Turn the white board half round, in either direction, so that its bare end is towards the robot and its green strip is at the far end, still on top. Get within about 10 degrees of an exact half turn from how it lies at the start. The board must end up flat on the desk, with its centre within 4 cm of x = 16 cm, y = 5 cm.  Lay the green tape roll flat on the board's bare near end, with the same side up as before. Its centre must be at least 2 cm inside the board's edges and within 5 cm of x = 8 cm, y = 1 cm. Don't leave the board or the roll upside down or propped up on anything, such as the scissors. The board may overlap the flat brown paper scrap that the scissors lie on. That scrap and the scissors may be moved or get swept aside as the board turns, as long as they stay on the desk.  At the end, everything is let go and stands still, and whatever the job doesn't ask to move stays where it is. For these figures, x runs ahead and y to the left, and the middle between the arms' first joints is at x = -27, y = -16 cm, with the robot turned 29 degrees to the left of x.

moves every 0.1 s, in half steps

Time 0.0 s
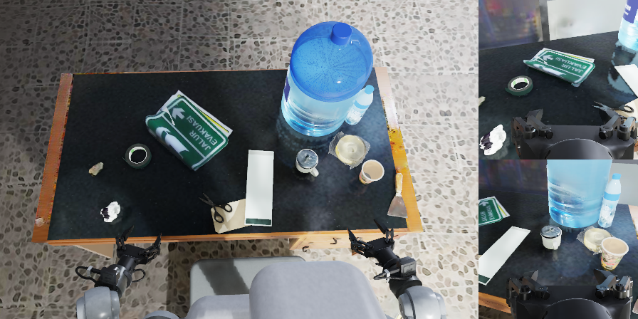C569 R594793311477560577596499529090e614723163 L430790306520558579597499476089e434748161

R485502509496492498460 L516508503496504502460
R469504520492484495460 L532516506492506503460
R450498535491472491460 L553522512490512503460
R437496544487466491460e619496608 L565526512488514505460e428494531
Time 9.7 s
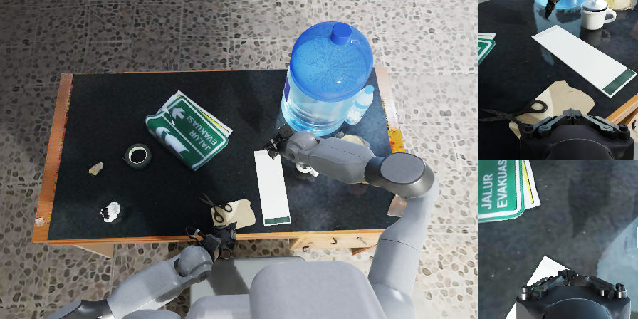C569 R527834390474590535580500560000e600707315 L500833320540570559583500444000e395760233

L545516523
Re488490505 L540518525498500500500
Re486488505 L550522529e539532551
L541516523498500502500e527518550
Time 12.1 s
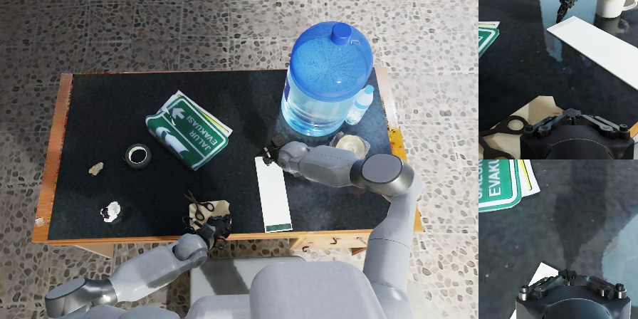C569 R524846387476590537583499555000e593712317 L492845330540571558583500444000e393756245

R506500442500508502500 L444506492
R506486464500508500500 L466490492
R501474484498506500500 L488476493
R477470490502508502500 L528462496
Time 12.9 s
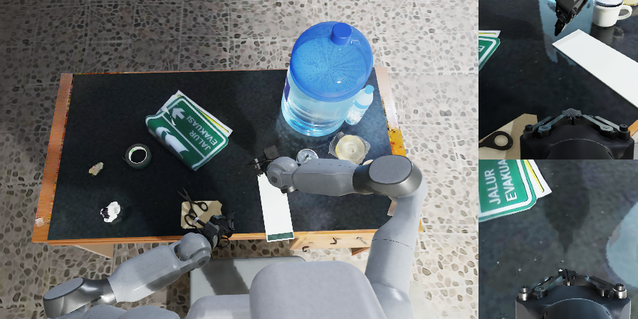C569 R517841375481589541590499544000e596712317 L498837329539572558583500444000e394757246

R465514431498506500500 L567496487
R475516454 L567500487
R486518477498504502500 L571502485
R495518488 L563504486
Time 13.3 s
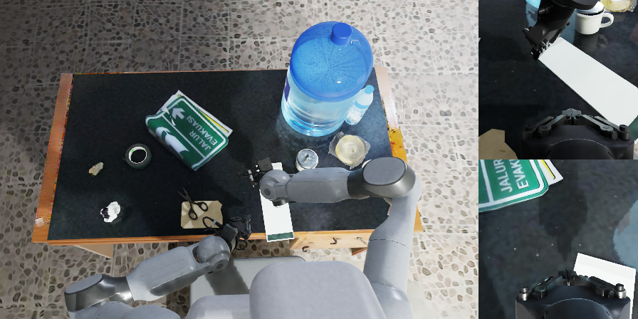C569 R514843367482589541591500541000e594715317 L510836327539571558583500444000e401764249

R499516490 L561506486e538526527
R502514494 L565506486e544526533
R504512498 L565502488
R504508498 L563502490
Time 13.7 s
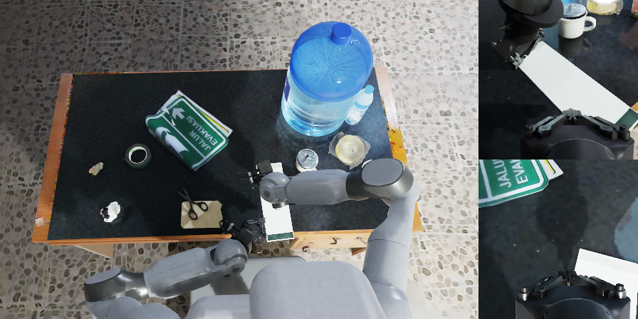C569 R514846366482589541591500540000e594716317 L525837324540571558583500444000e411771254

R502504498 L565504488
L563504486e546518529
L561508486e546514533
L567504492
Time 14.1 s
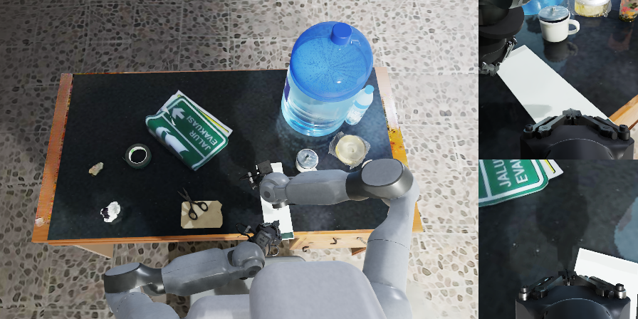C569 R514846366482589541591500541000e594717317 L538838322539571558583500444000e422776259

L563502490
L557504488
L555506488e546508527
L553506488e542502535
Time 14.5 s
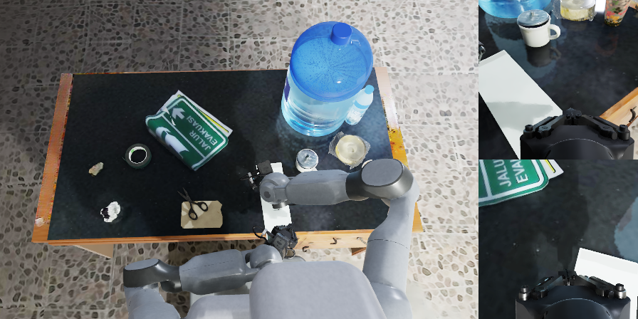C569 R514846366482589541591500541000e594717317 L550838320540571558583499444000e432779262

L536504496
L516514499
L504524498
L498524498e499490522
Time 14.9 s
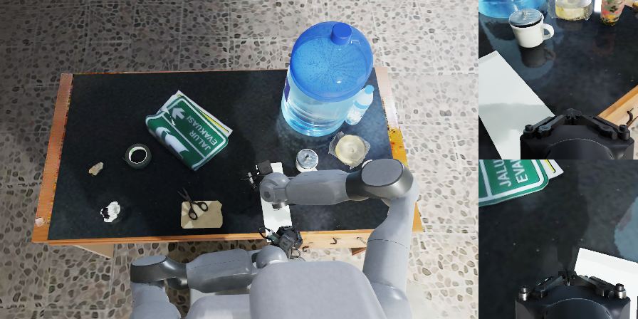C569 R514846366482589541591500541000e594717317 L553840320540571558583500444000e436779265

L500518498e498488526
L500514502
L500514502
L502508498
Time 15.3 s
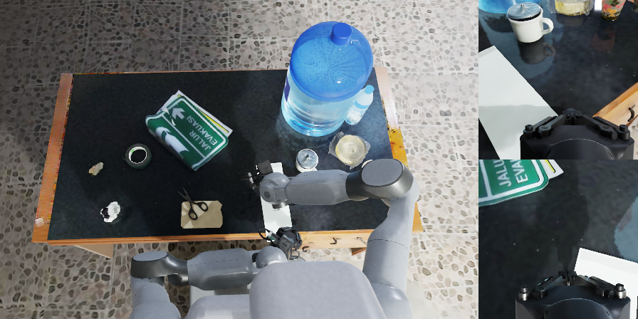C569 R514846366482589541591500541000e594717317 L553844320539572558583500444000e436778268

L502508498
L502510498e499492516
L500514498e499492516
L500508502
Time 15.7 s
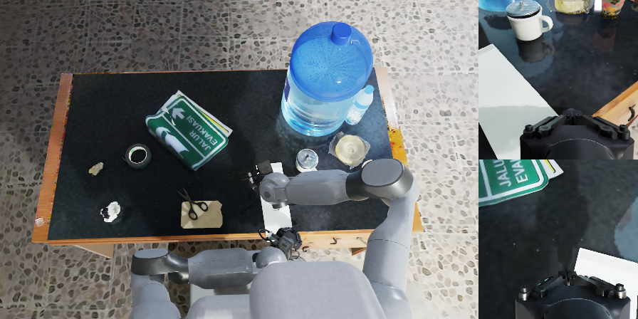C569 R514846366482589541591500541000e594717317 L554845320540571558583499444000e436777270

L500504498
L498504498
L498504498
L498504496
L498504496
L498504498
L498504498
L498504496
L498504496
L498504498
L498504498
L498504496
L498504496
R500504500 L498504498
R500506500 L498504498
R500506500 L498504496
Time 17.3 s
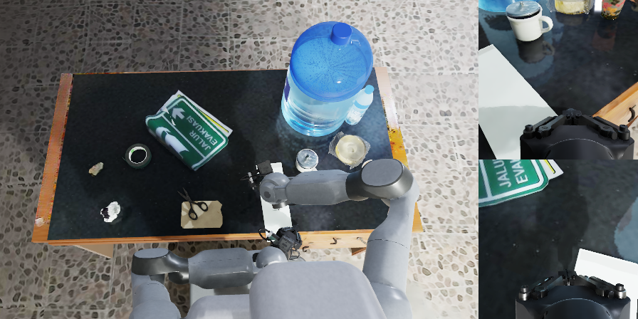C569 R514846366482589541591500541000e594717317 L554845320540571558583499444000e436777270

R500506498 L498504496
R500506498 L498504498
R500506498 L498504498
R500506496 L498504496
R500506496 L498504496
R500506496 L498504498
R500506496 L498504498
R500506496 L498504496
R500506496 L498504496
R500506496 L498504498
R500506496 L498504498
R500506494 L498504496
R506504496 L492504495
R510502497 L486504495
R518502497 L476502494
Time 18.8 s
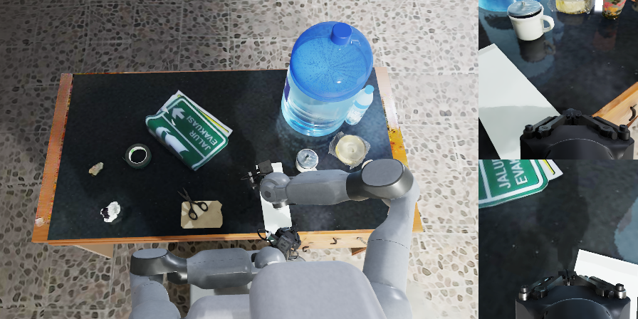C569 R514846367481589541591500541000e594717317 L553845320540571558583499444000e435777270

R524502502 L470502492
R522502507500508498500 L467504488
R519502511502512498500 L465504484502502498500
R515502513500514500500 L459502483504500498500
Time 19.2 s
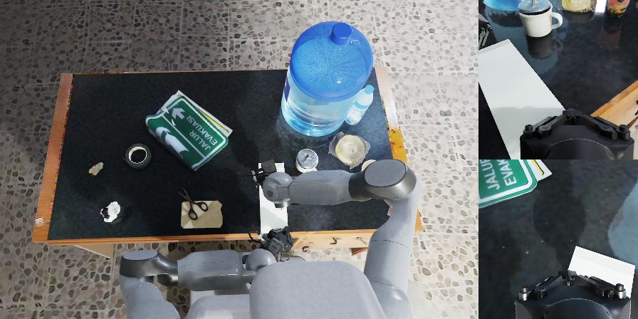C569 R517846368484589543593499537000e595717316 L546845319540570559583500444000e429775268

R515502515500514500500 L455502479504498498500
R519502517500514500500 L453502483504498496500
R519502515500514500500 L451504485502498496500
R521502515500514500500 L451504491504498496500
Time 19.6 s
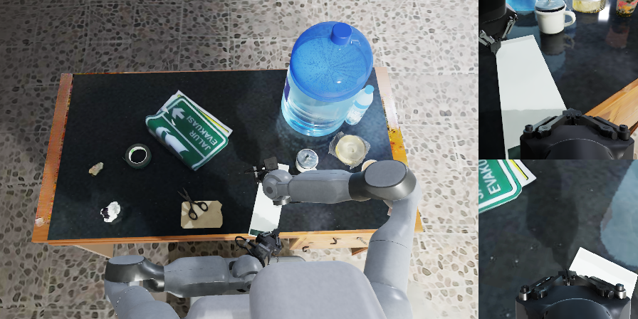C569 R520846371487589544596500528000e596718316 L537845317541567562584500445000e420772265

R521504513500512500500 L453502491504498496500
R521502511500512500500 L452504493504498498500
R523502510500510498500 L452504497504498498500
R524504508500508498500 L452502501502498496500e462486469
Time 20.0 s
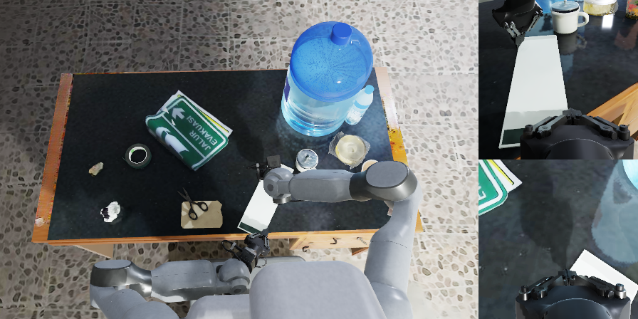C569 R524846374491589545598500520000e597719315 L526845317541563566585500447000e411768260

R524504506500508500500 L452502505502498498500e462484467
R528504504500508500500 L449504509504496498500
R530504502500508500500 L451502511504496496500
R528504498500508500500 L453504513504498496500
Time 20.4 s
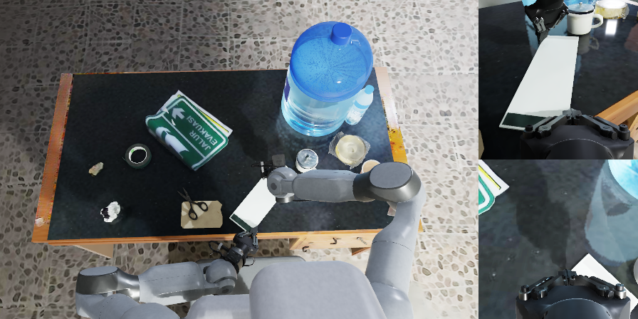C569 R529846375493588547599500515000e599719314 L516845319542560569586499449000e404764256

R528504496500508498500 L455502517506498498500
R529504492500506498500 L456502521506496498500
R527504490500506500500 L458502523504496498500
R529504488 L462502524504496498500e485492479
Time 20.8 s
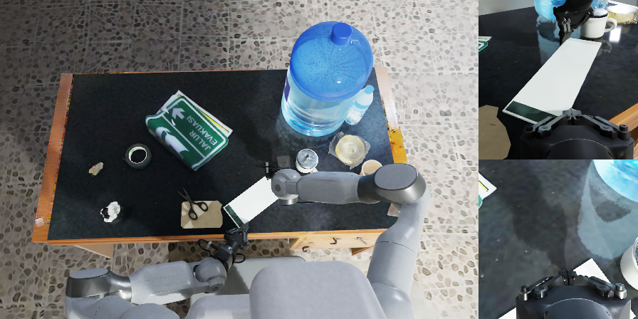C569 R533846375495588548599500511000e602719313 L508845324541556572587499451000e400761254

R527504488498504498500 L464502526504496498500e487496479
R527504486 L468502524504496498500
R527504484500502500500 L468502524504496500500
R527504482 L472502524502496500500
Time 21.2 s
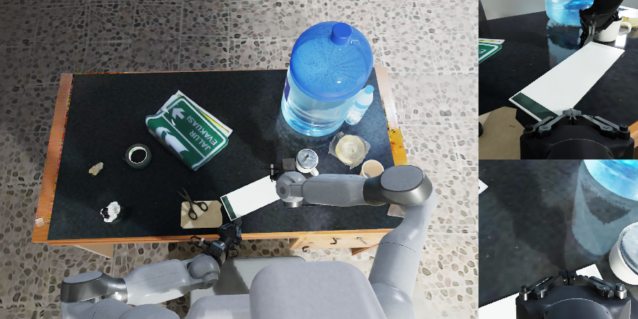C569 R538846373495587548600500509000e605718312 L502845328540553574588499453000e398760252

R525504482 L474502526500496500500
R523504480 L474502528500494500500
R521504479 L474500528500494502500
R522504477500496498500 L478500529500494502500
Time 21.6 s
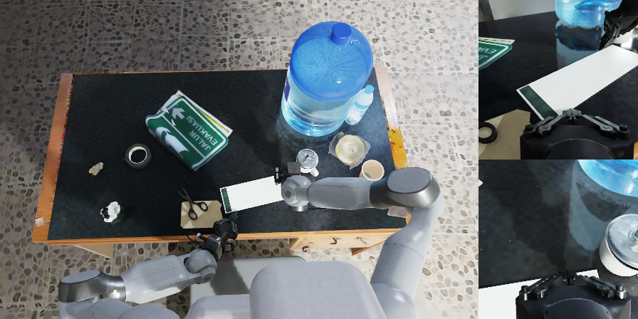C569 R541846370495587549600500510000e609717310 L498845334537554576590499456000e397759252

R520504477502492498500 L478500531500494500500
R520504475500490500500e529500484 L482502529500494500500
R518504473500488500500e529498482 L484502529500494500500e506508494
R518504471500488500500 L486502529500492500500e508512495
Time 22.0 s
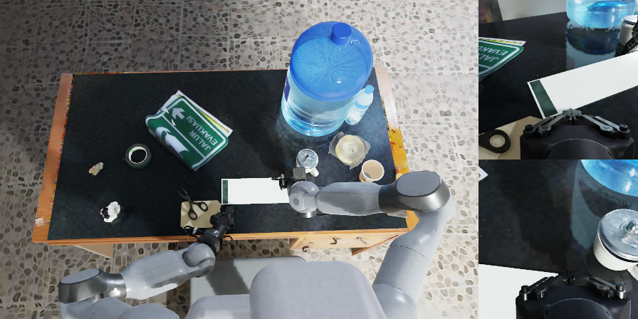C569 R544846366491586550598500518000e614717307 L494845340534553578592499460000e397759252

R514504469500486500500 L486502527500492500500
R514504469500486500500 L490502527500492500500
R514504469500486500500 L488502529500490502500
R514504467500486500500 L490502531500490502500
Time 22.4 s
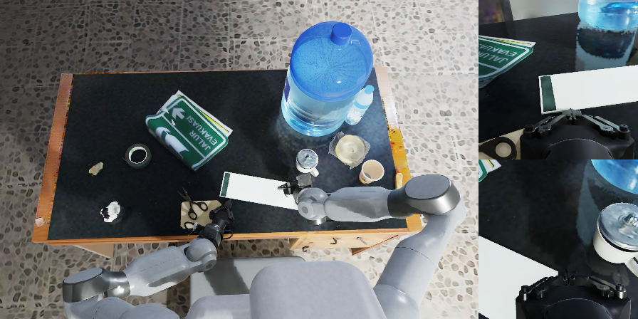C569 R546846361485585550596500528000e618715305 L493845345529553580594499466000e400761253

R512504465500486498500 L492502530500492500500
R511504463500490498500 L492502532500492500500
R507504462500492500500 L492502532500490502500
R503504460500494500500 L494502532500490502500
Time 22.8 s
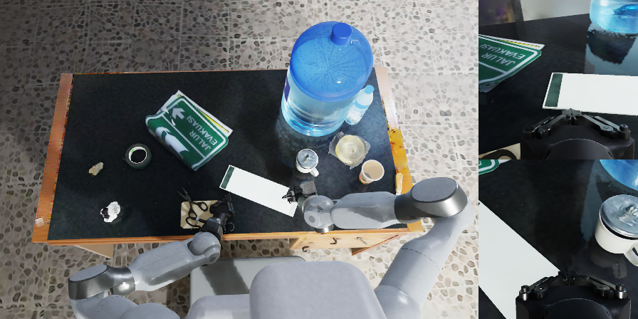C569 R547846355482585550594499534000e621714302 L492845352524553581596500472000e403763255

R501504458 L498502532500492500500
R497504458 L498502532498490500500
R495504458 L498502532498488502500e524520504
R491504457496502500500 L500504530496488502500e528522504
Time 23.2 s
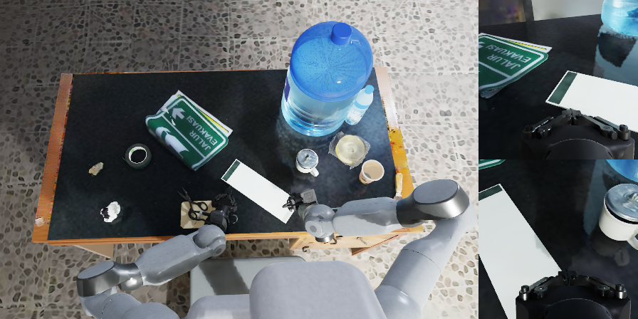C569 R547846349482584550594499535000e622714302 L491844358518554582598500478000e406766257

R487504455496504500500 L502504528494488500500
R481504455496504500500 L504504528494488500500
R475504452494504500500 L504504528494488502500
R471504454494506500500 L506504528492488501500
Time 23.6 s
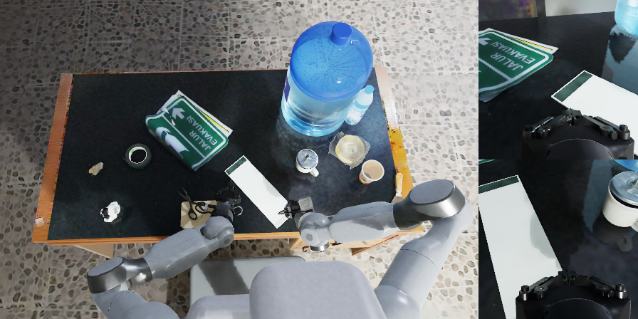C569 R545846342485585550595499531000e621716302 L493845363511557581599499487000e412769260

R469504454496506502500e486526505 L508504529492488501500
R463504453496506502500e483530507 L510504527492490501500
R463504455496506500500 L512504525492492501500
R457504457496506502500 L512504525494494502500e535516510
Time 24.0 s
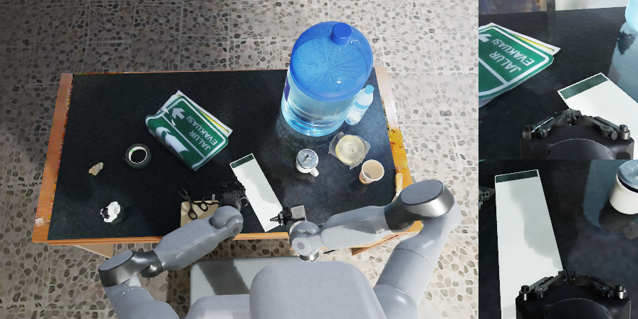C569 R540846335489586550597499524000e617721304 L495845370504562578600500495000e420772265

R455504457496506502500 L514504525494496502500e534514508
R457504461496506502500 L517506521
R454504463496506502500 L519504519496500500500
R458504469498508500500 L517504515496502500500
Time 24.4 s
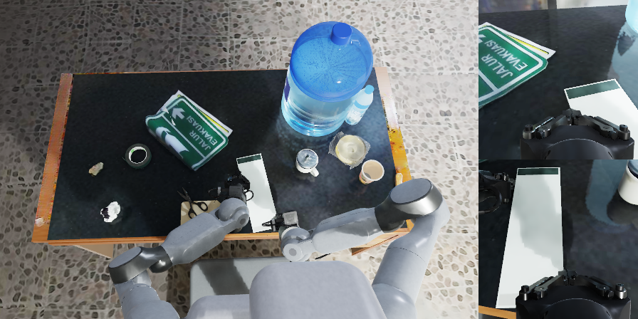C569 R535846330492586550598499518000e613725306 L499845374503564577600500496000e425774267

R500500500500500500500 L500500500500500500500
R500500500500500500500 L500500500
R543500517502512494500
R508500503 L506502500
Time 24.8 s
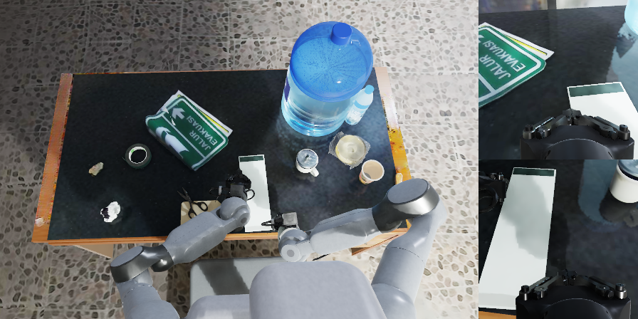C569 R536846331494586551599498516000e612726306 L500845375503564577600500496000e426774268

hold
hold
hold
R500492502 L498504498
R500484500 L498506498
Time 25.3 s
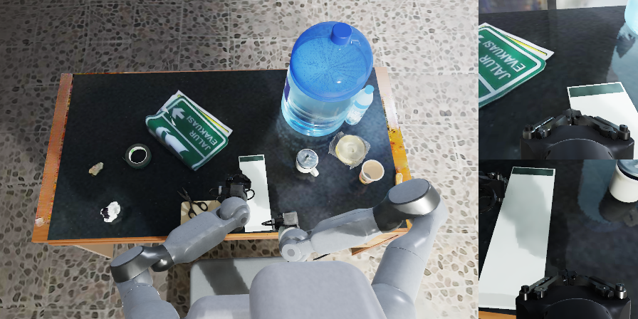C569 R537846330494586550599498516000e613725306 L500845375503564577600500496000e426774268

R512458501 L506506498
R524438502 L514506499
R520454505 L512506497
R534464502 L514506495
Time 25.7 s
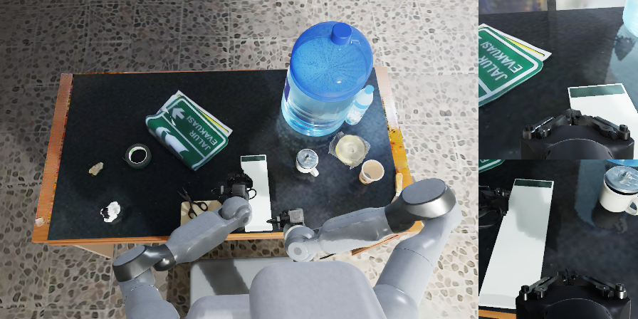C569 R541837330494586550599498516000e619719303 L501845376503563578600500497000e428774268

R550460497 L516506495
R560452500 L522506494
R562452502 L518506493
R562452502 L516506495
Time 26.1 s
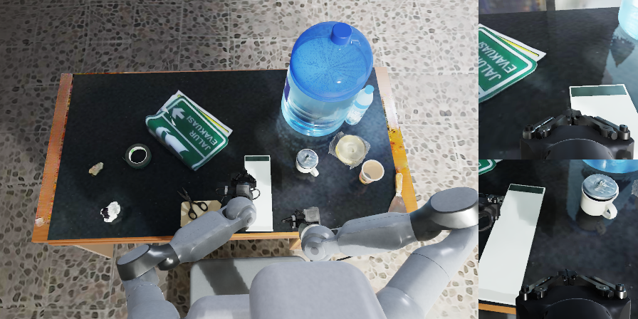C569 R552829329494587550599498516000e630711295 L505845375503563578600500497000e430775269

R556454502 L514506495
R538468505 L510506495
R516484505 L504498494
R502494504 L502490494
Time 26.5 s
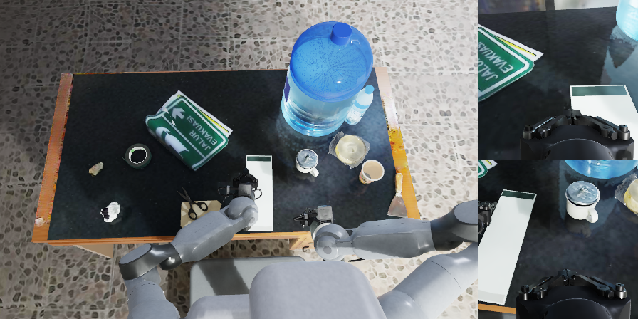C569 R558824329494586550599498515000e637706287 L506845375503563577600500497000e431775270

L494480496496502500540
L488474501496504500540
L483470507500502500536
L490474505500500498516
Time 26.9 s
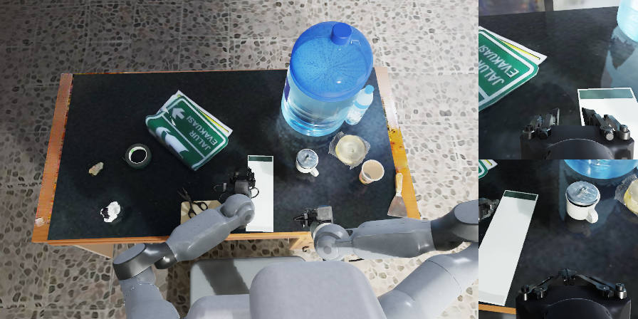C569 R558824329494586550599498515000e637706287 L503841375504565576600500495040e428774270

L494482502500502498505
L492482503
L494486502e495502492
L496486502498500500500e498502494
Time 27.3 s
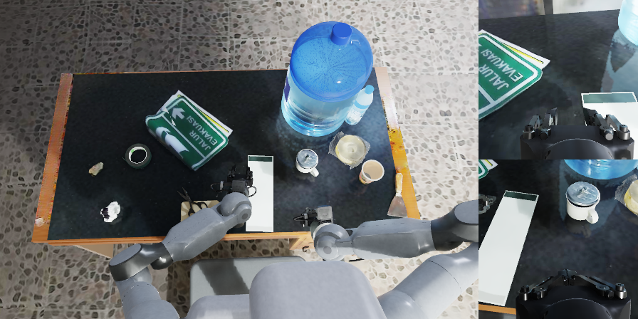C569 R558824330494586550599498515000e637706287 L501838375504565576600500494042e426773269

L496488498
L496488500
L498492500
L500496500
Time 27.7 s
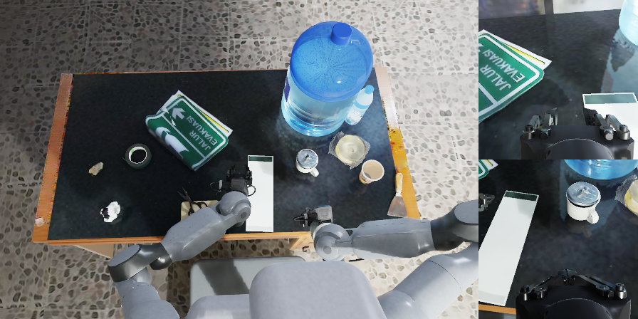C569 R558824330494586550599498515000e637706287 L501837375504566575600500494042e425773269

L500496500
hold
hold
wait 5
L478484499498502500500
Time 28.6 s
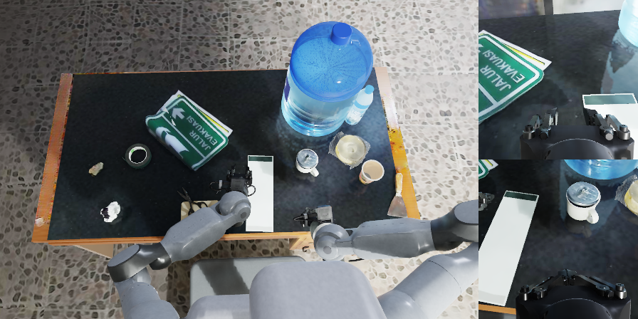C569 R558824330494586550599498515000e637706287 L500837375505567575600500494042e423772268

L456470497496504500500
L428450503496504500500
L418440502496506500500
L420448505498506502500
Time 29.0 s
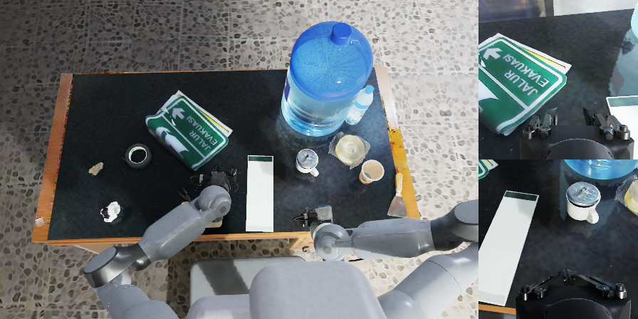C569 R558824330494586550599498515000e637706287 L487830374506569572600500491042e412766266

L431464505498506500500
L438474502496504500500
L458484503e464462506
L462488505498502500500e463458508
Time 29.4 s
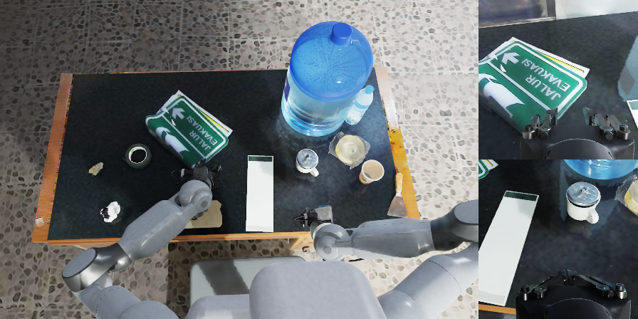C569 R558824330494586550599498515000e637706287 L474824375508571570599500488042e401757264

L446494504496506500500
L423492509496504502500
L451496507
L455498507498502502500
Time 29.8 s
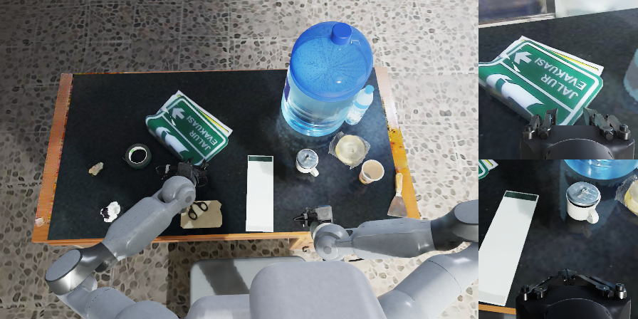C569 R558824330494586550599498515000e637706287 L463823376510573568599500485042e395750262

L444502504496504500500e468458496
L419500509496502502500e464448494
L449500509
L453502507498502502500
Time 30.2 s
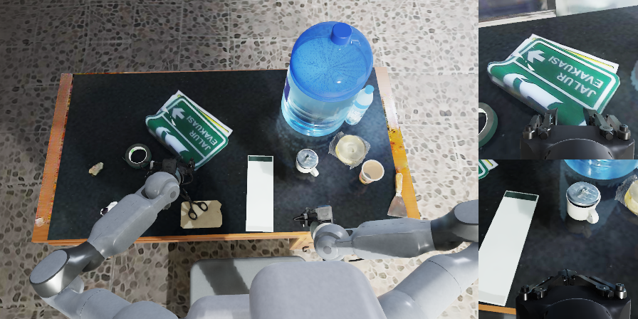C569 R558824330494586550599498515000e637706287 L452822377510574566599500484042e390744261

L442506504496504500500
L415504508496502504500
L447502506e484468501
L453504507498502502500e488470503
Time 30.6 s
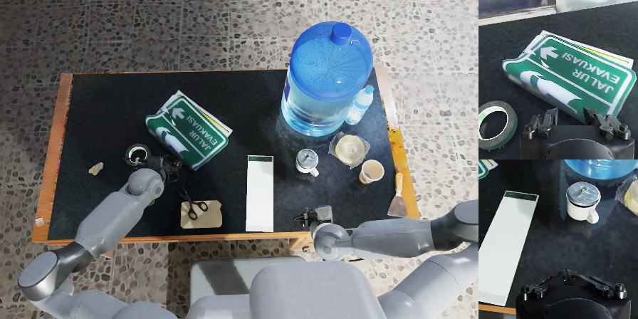C569 R558824330494586550599498515000e637706287 L441823378513576564598500481042e386738259

L441510506496504500500
L415510510494502502500
L419514513
L427518515
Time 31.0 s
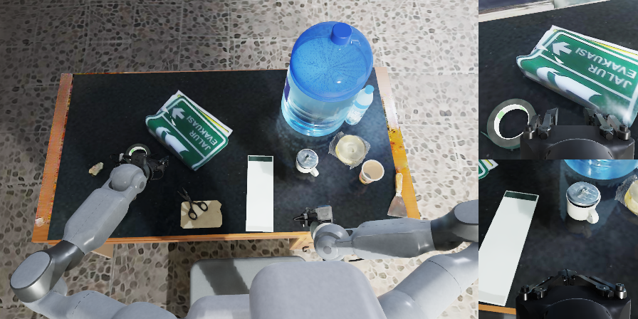C569 R558824330494586550599498515000e637706287 L427825380514578561598499478042e384734259

L435522512498500502500
L457514507
L465510508
L469514508498502502500e499486514
